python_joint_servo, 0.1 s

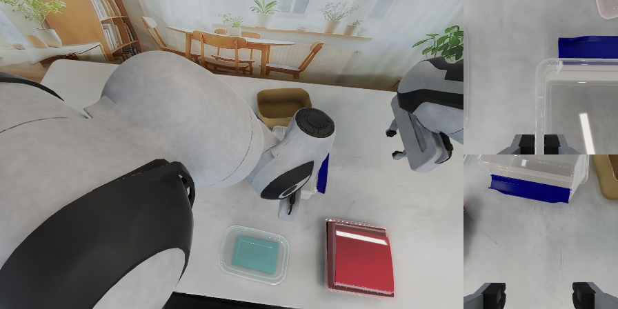R joints -29 25 15 -113 10 131 -74, 580 -339 152, -4 25 -97, 99 13 -1, 52. L joints -18 26 -16 -126 14 151 -86, 453 -99 78, 0 -1 -100, 100 -7 0, 7. Camera 137 2 768, 49 7 -87, 16 -99 1
right.servo_j([-0.504, 0.429, 0.264, -1.974, 0.168, 2.279, -1.291])
right.gripper.move(0.052)
left.servo_j([-0.312, 0.459, -0.287, -2.197, 0.241, 2.636, -1.497])
left.gripper.move(0.007)

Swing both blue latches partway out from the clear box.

right.servo_j([-0.504, 0.430, 0.264, -1.973, 0.168, 2.279, -1.291])
right.gripper.move(0.054)
left.servo_j([-0.331, 0.497, -0.268, -2.176, 0.264, 2.644, -1.515])
left.gripper.move(0.000)
